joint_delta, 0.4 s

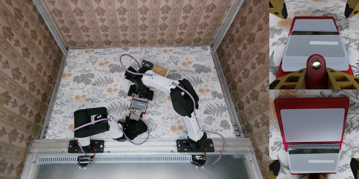R joints 46 121 99 -67 -1 60, 281 -9 61, 0 2 -100, -24 -97 -1, 93. L joints -78 106 30 29 -55 -40, 197 15 19, 88 -22 -42, -25 -97 -2, 21. Camera -166 -1 954, 49 3 -87, 0 -100 -3

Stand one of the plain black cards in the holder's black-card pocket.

R501508492519499511501 L500500500500500500479
